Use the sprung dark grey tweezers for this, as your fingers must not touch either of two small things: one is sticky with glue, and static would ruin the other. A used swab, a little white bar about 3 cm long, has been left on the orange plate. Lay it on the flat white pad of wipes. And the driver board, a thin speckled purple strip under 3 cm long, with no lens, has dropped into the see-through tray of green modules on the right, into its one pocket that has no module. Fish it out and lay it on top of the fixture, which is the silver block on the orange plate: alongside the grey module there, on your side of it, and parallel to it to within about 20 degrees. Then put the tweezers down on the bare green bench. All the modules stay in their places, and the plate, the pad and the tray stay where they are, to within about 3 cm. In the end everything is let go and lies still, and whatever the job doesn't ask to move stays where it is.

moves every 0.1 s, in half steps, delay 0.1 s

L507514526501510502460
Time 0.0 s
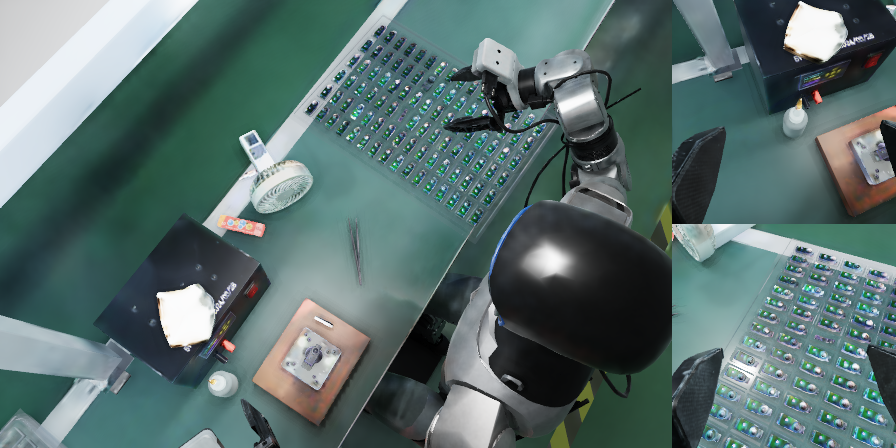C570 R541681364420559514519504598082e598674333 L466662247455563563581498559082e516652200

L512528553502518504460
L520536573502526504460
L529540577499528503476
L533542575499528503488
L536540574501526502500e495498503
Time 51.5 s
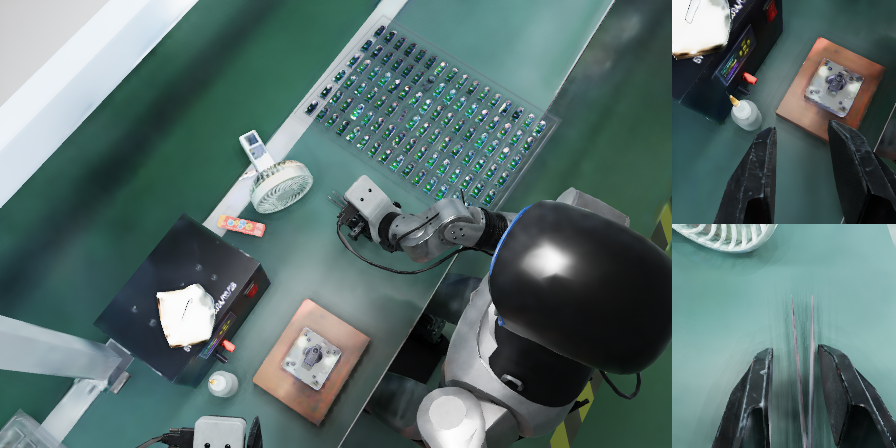C570 R502716334438561549562500579024e574692314 L475667248504573569600501494025e518629206

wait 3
R507502501
R510502502
R510502502
R506502499
R504502500500500500486
R504502498500500500486
R504502498500500500492
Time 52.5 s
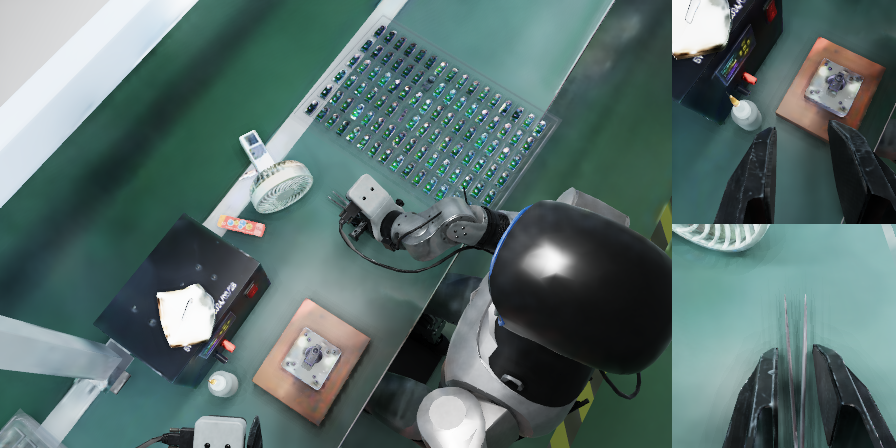C570 R503716335438561549562500579014e575692315 L475667248504573569600501494025e518629206

R503502496
R503502496
R501502497
hold
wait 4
R502502499499500498495
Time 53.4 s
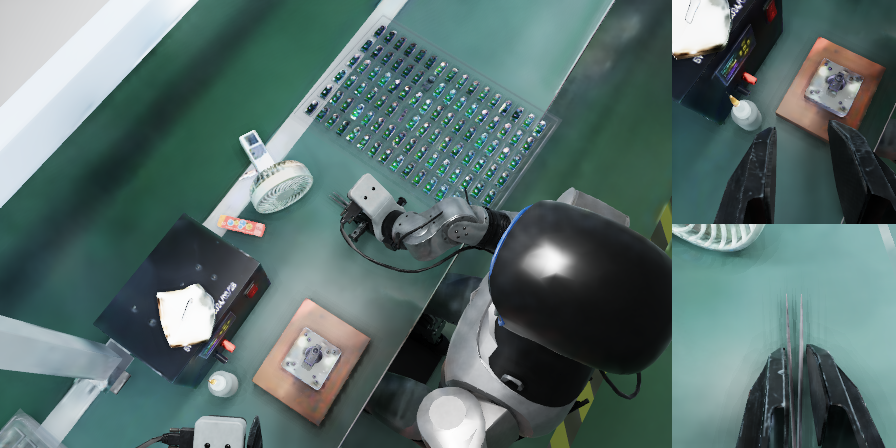C570 R503716335438561549562500578010e576692315 L475667248504573569600501494025e518629206

R500502500499500498495
hold
R497500495
R497500495
R497500495
R498500496
R498500496
R498500496
R497500495
R498500496
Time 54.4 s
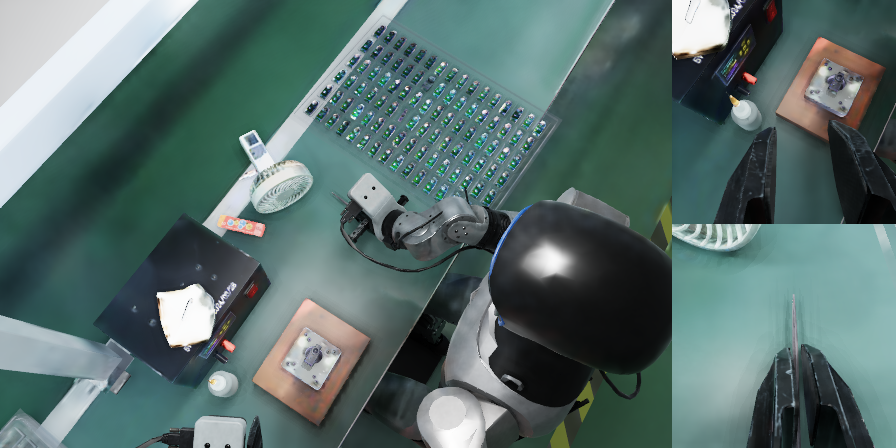C570 R503716336439561550563499578004e576692315 L475667248504573569600501494025e518629206

R498500496
R498500496
R498500496
hold
hold
R499500498498500501507
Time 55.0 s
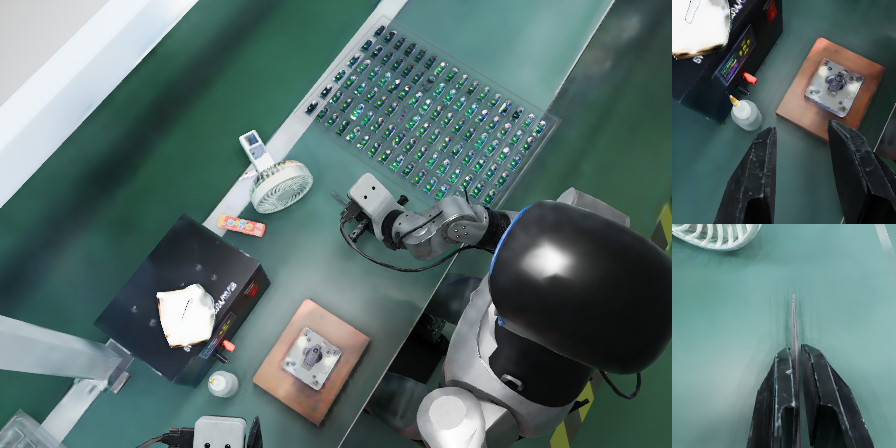C570 R503716336439561550563499578004e575692315 L475667248504573569600501494025e518629206

R499500498500500500507
R500500500500500500505
hold
R502500504
hold
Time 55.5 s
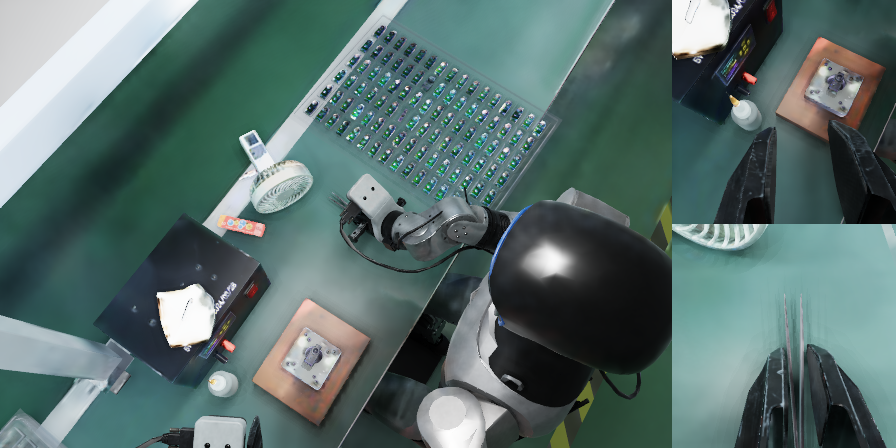C570 R503716335438562548562501578011e576692315 L475667248504573569600501494025e518629206

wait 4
R514476513502490504500
R526452525503478505500
R528446533502466508500
R517444532501462511500
R513456534505460504500
R510458533505462502500
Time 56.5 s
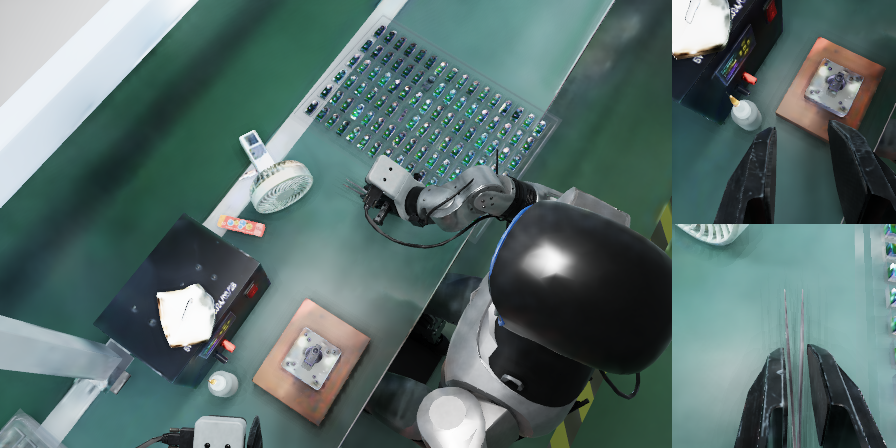C570 R510711341431563537544496590011e584686325 L475667248504573569600501494025e518629206

R508462537505462497500
R506462537507464496500
R505466540509466495500
R503464544511466494500
R499462550515468494500
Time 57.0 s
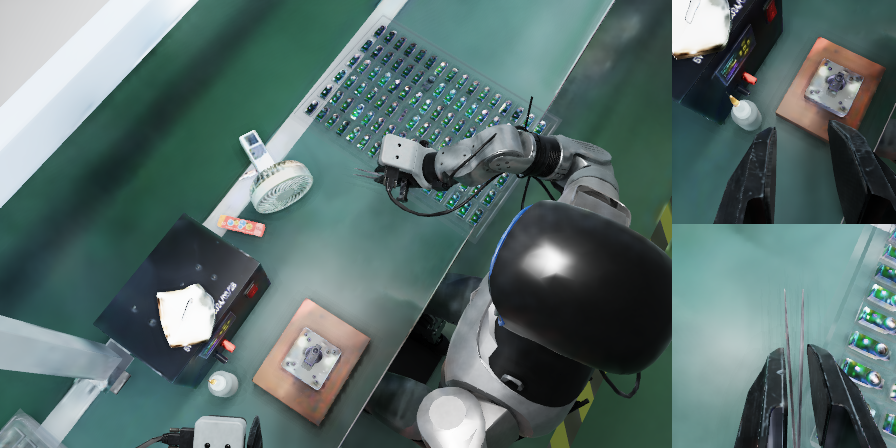C570 R516708347430569517514490598011e590673338 L475667248504573569600501494025e518629206

R497462551514468493500
R498466548513468491500
R496466549515468490500
R496468549517468489500
R496470549517466489500
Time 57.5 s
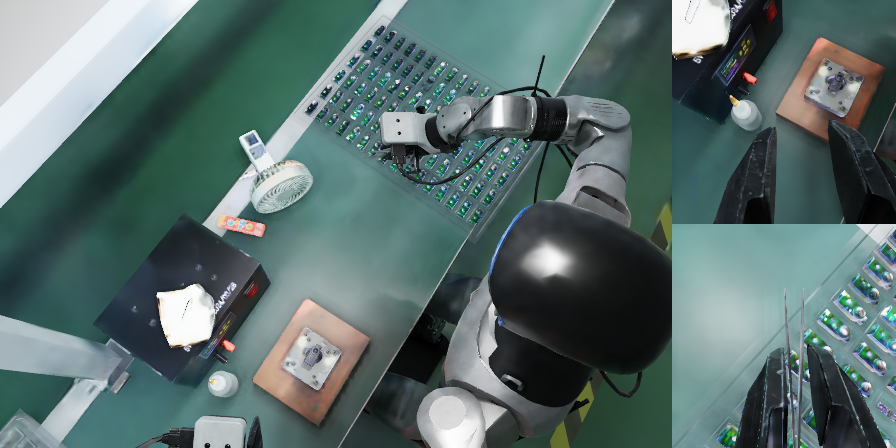C570 R519705355437577505488483598011e591660345 L475667248504573569600501494025e518629206

R499472550516466487500
R500472552516466487500
R502472551517468485500
R504474552519468484500
R504476552518466482500
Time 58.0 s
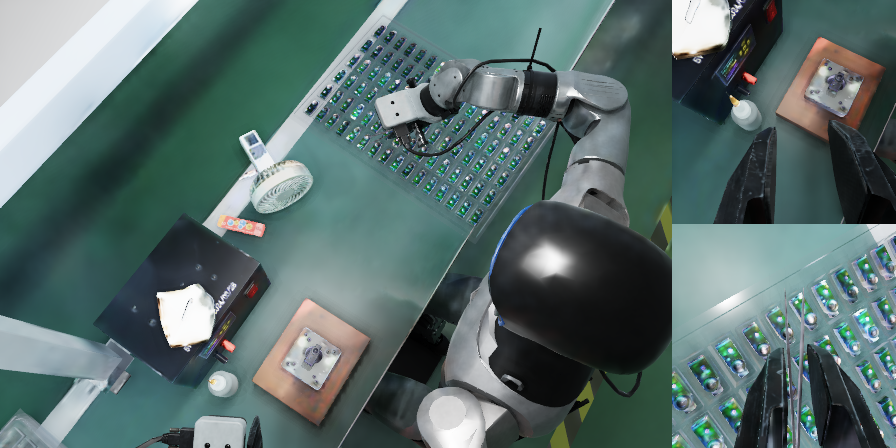C570 R522703364449586497461480590011e586652348 L475667248504573569600501494025e518629206

R507476553518466482500
R509478552516466483500
R512480548515466481500
R512480550515466481500
R514480549515466481500
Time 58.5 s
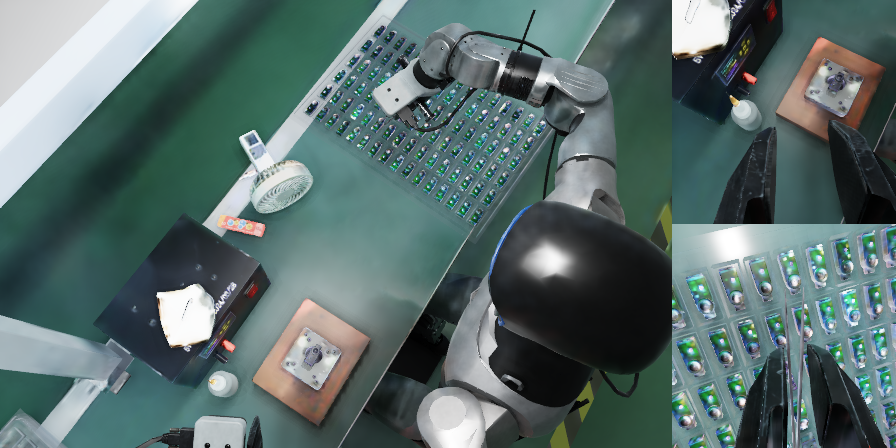C570 R525702373466594493437483575011e579650350 L475667248504573569600501494025e518629206

R519482549515466481500
R521484545515468481500
R515484533511478487500
R513488525510486493500
R508490520507490496500
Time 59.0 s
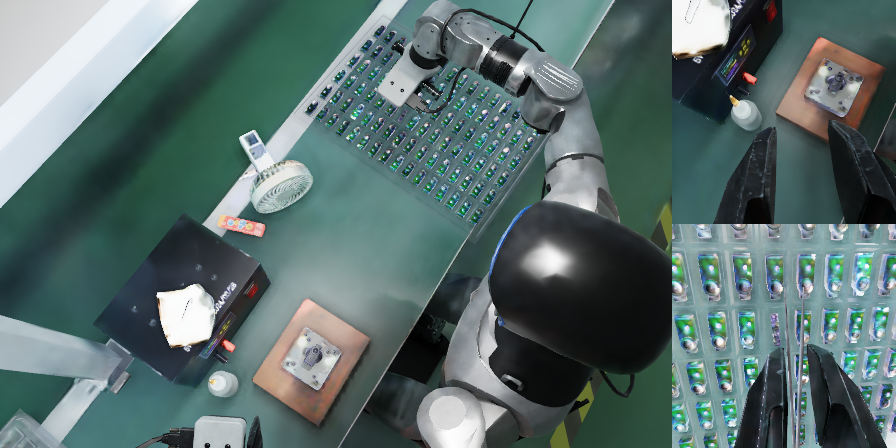C570 R530703381483598494420490559011e572650351 L475667248504573569600501494025e518629206

R506488520506490499500
R502486517506492499500
R502486517507492501500
R500486513505492502500
R500486513505492502500
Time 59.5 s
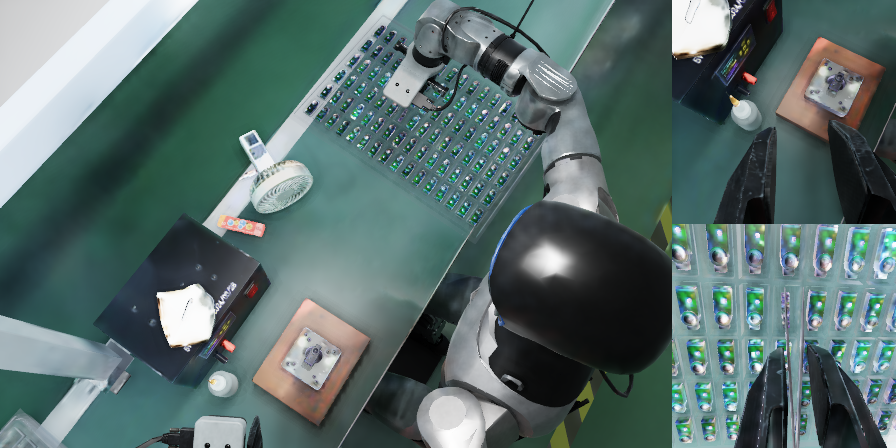C570 R534705383489599496417493555011e570651351 L475667248504573569600501494025e518629206

R498486513505494502500
R495484512504496503500
R491482509505496504500e494484501
R489480508503498505500e496482502
R489480506502498508500
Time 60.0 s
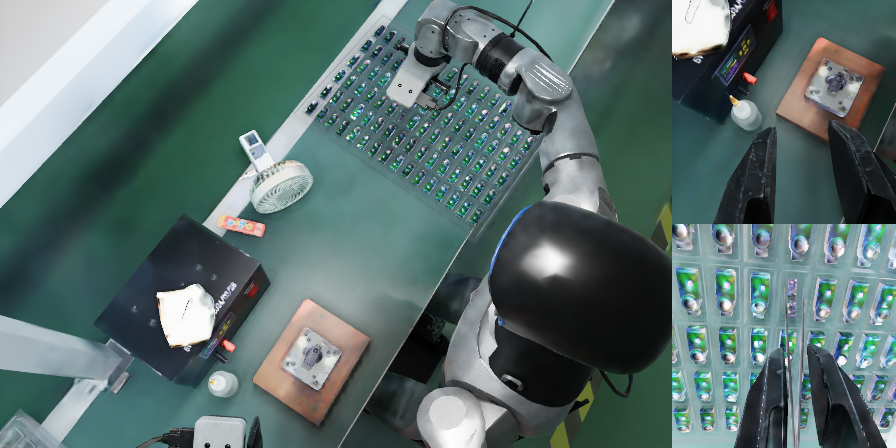C570 R536705385493600497415495553011e569650351 L475667248504573569600501494025e518629206

R488482504502498508500
R488480504502498508500
R488484504501500506500
R493488504
R496492502
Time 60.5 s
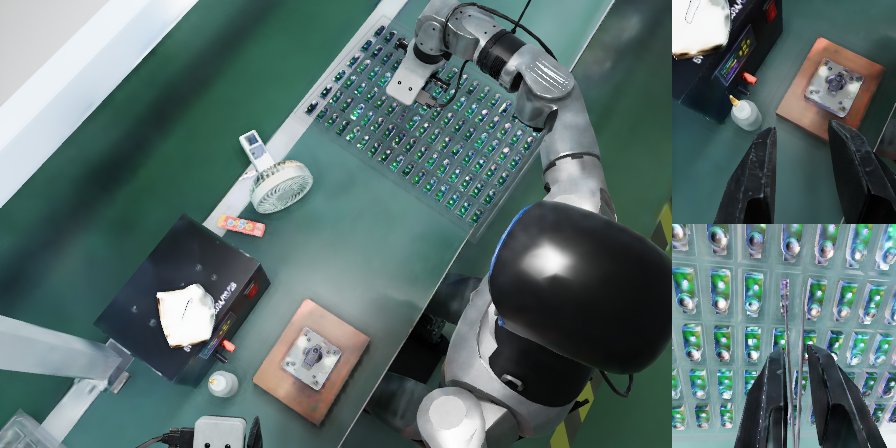C570 R534704385490599498415493552011e569649351 L475667248504573569600501494025e518629206

hold
hold
hold
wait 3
R506508503500498500500
R512516505
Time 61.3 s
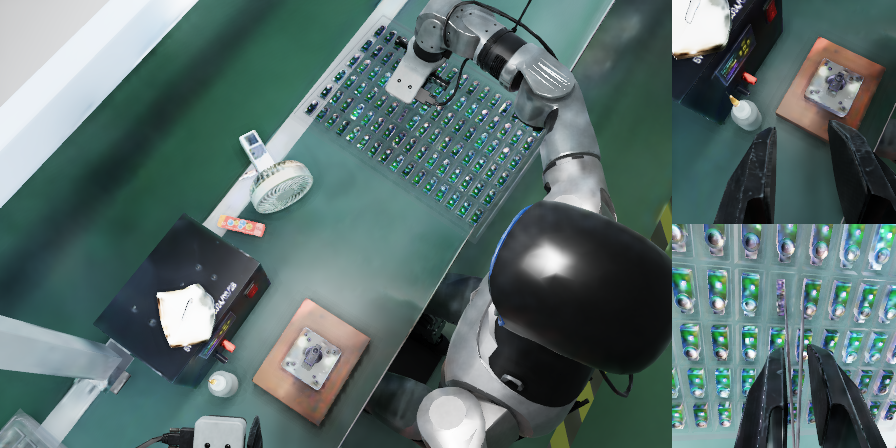C570 R534703385489599498415492552011e569649351 L475667248504573569600501494025e518629206

R515520508500496500500
R511518503
R510516502
R510518502
R510522502
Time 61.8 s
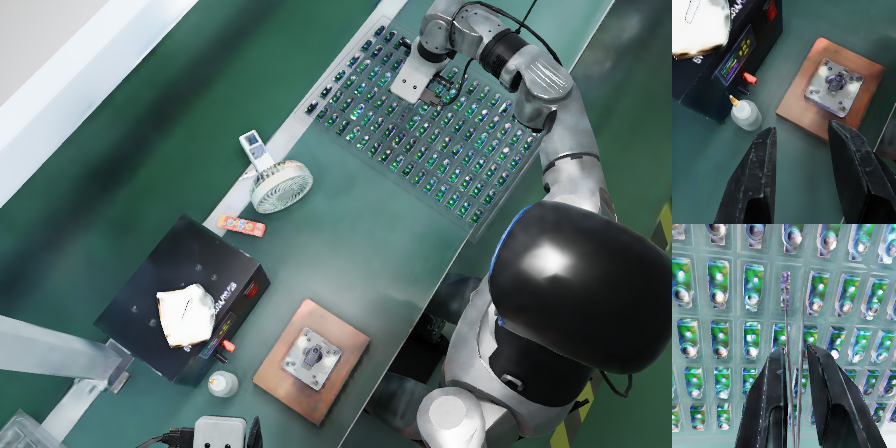C570 R535705386488599497414491551011e569650351 L475667248504573569600501494025e518629206

R508520503
R507518501
R506518499
R506514499
R506512499
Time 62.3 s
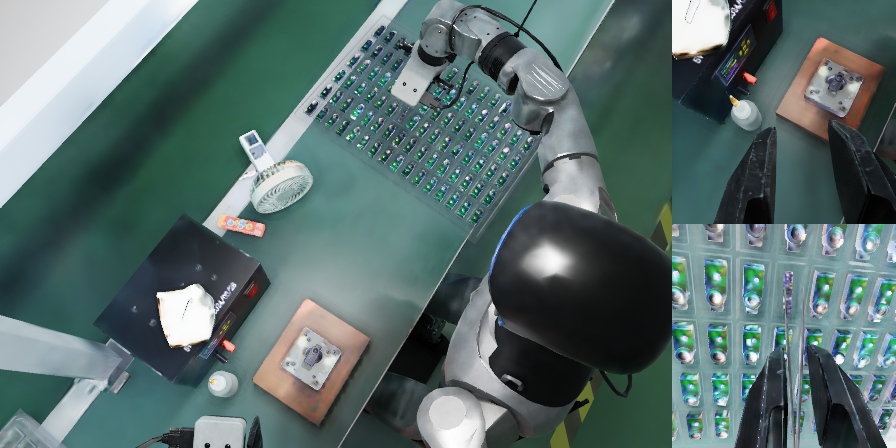C570 R536707387488599497414491551011e568651351 L475667248504573569600501494025e518629206

R506510499
R506510499
R506508499
R506508499
R504506500
R503504501
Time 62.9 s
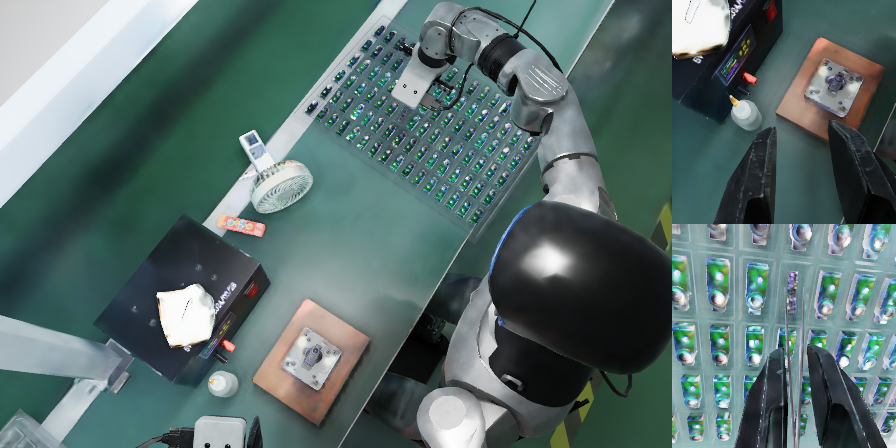C570 R536708386489599497414491551011e568651351 L475667248504573569600501494025e518629206

hold
hold
hold
hold
R498504501
R499508503
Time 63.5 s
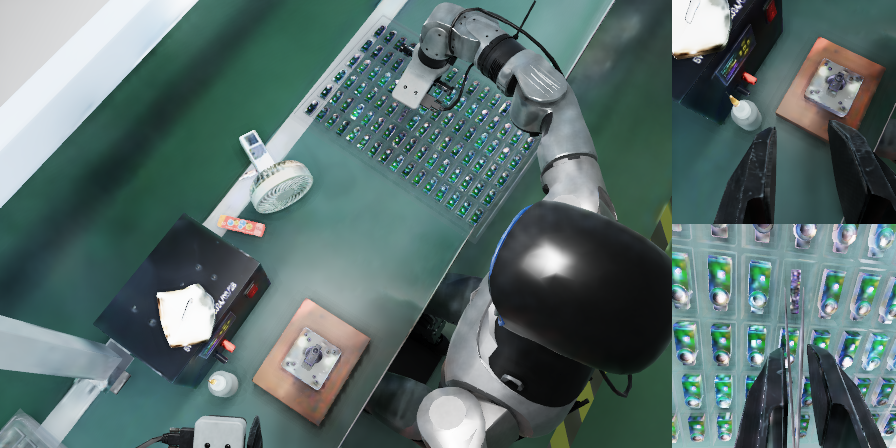C570 R537709386489599497414492550011e568652351 L475667248504573569600501494025e518629206

R499510503
R499510503
R498508501
R498506501
R499504503
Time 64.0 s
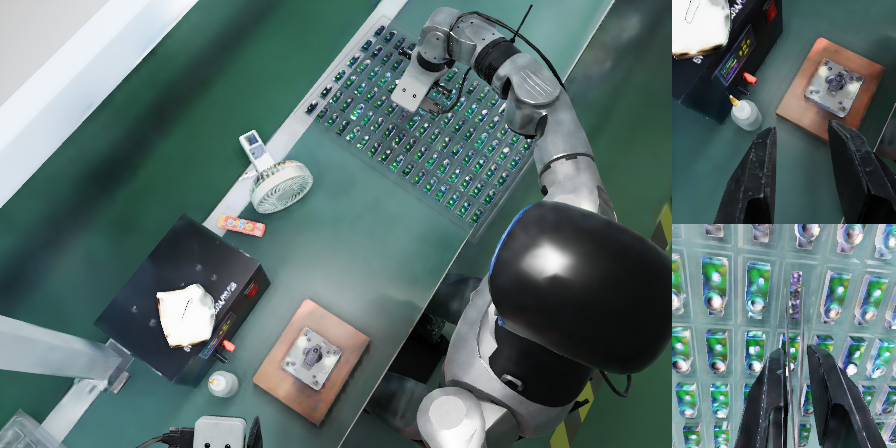C570 R536711387489599497414492550011e566653350 L475667248504573569600501494025e518629206

hold
hold
hold
hold
hold
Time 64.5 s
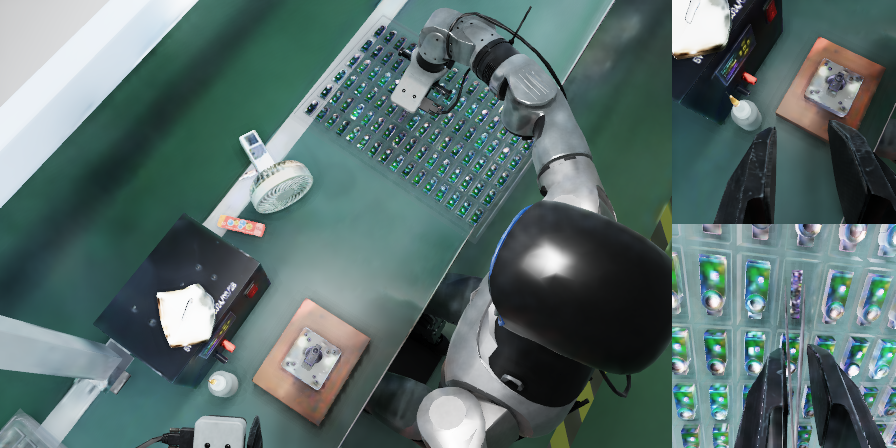C570 R536712387489599497414492550011e565653350 L475667248504573569600501494025e518629206

R500502500
R501502502
R501504502
R501504502
hold
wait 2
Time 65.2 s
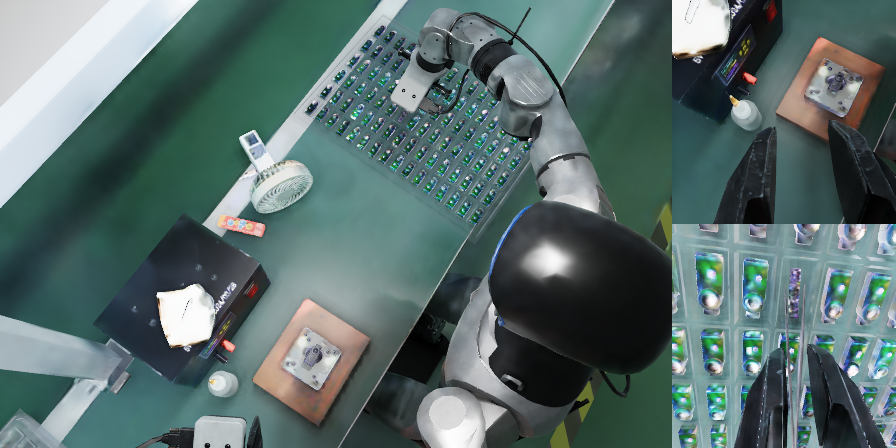C570 R536712387489599498414492550011e564653350 L475667248504573569600501494025e518629206

hold
R502502499
R502504499
R502504499
R503504501
R503504501
R503504501
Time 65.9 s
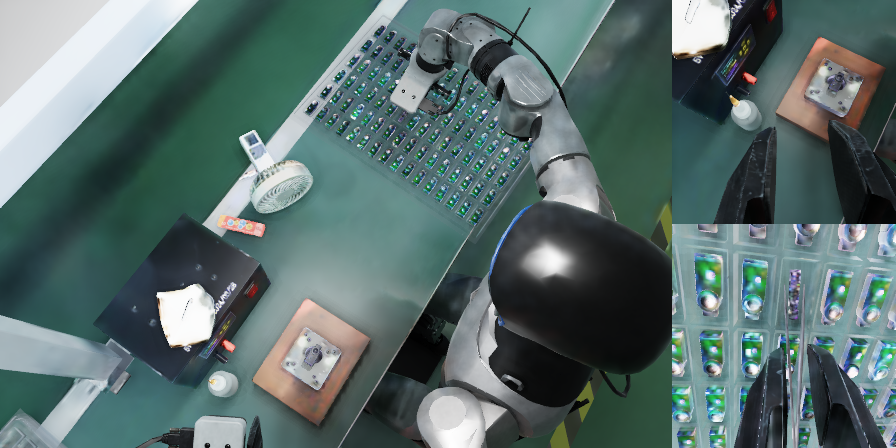C570 R536713387489599498414492550011e564653350 L475667248504573569600501494025e518629206

hold
hold
hold
hold
R500500500500500500494
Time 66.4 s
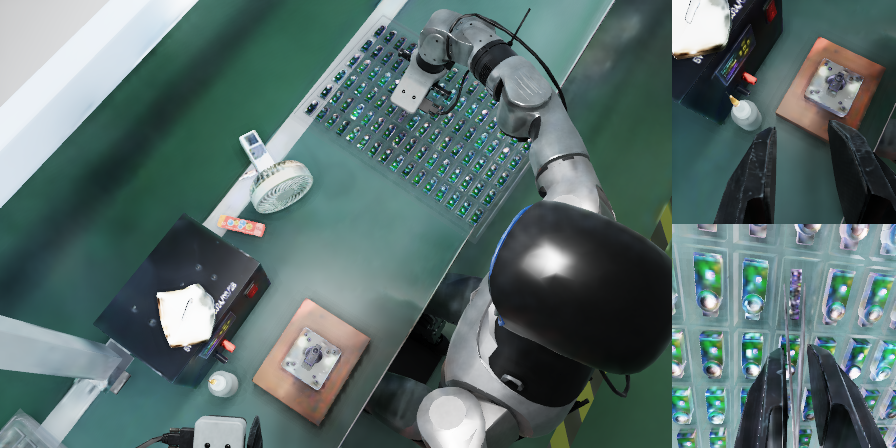C570 R536713387489599498414492550011e564654350 L475667248504573569600501494025e518629206

R500500500500500500494
hold
hold
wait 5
R500494500
R502488499
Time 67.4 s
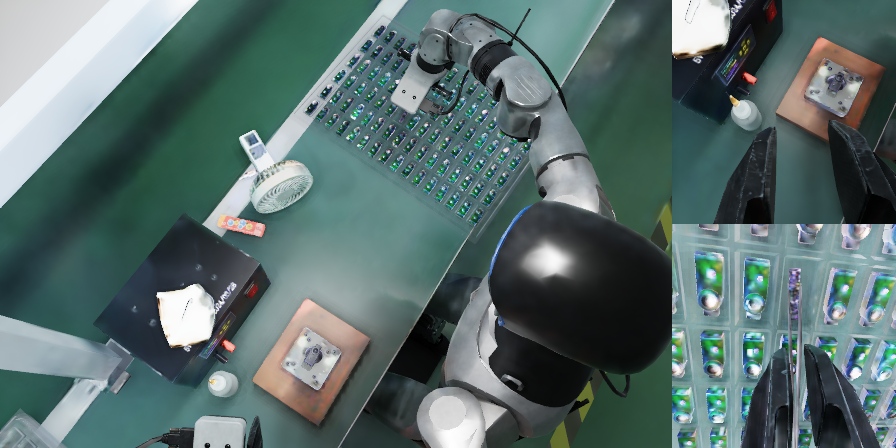C570 R537713387489599498414492550007e564653350 L475667248504573569600501494025e518629206

R501480497
R503474496
R500464496
R502454495
R499468494
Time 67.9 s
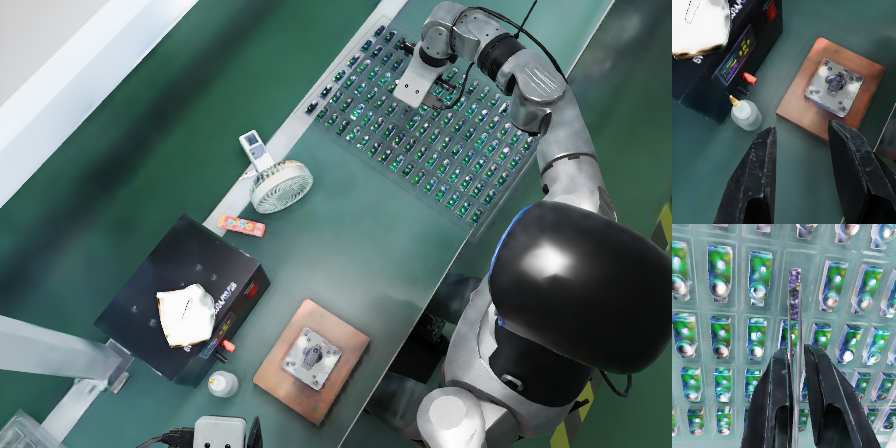C570 R538708388490600499414492550007e567651351 L475667248504573569600501494025e518629206

R495482494
R494494497
R497494499
R497494499
R497494499
R498496501
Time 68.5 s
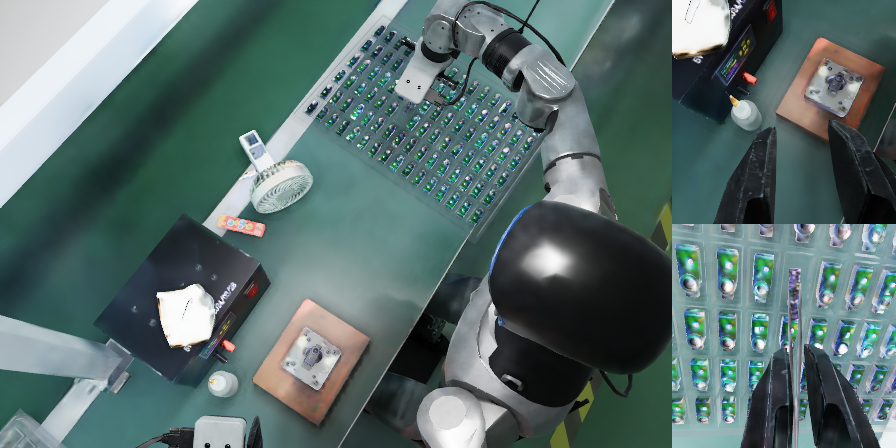C570 R537705387490599498414492550007e569649351 L475667248504573569600501494025e518629206

hold
hold
hold
hold
R486470469490498489500
R476438440482496478500
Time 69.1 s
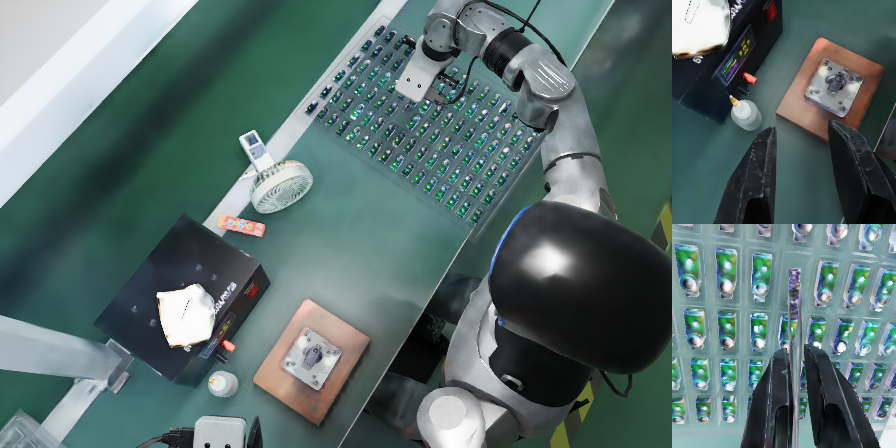C570 R537704386490599497414493551007e569648351 L475667248504573569600501494025e518629206

R470436425478496475500
R478452428479500477500
R485468429479500477500
R486480426480502479500
R489492422480502479500
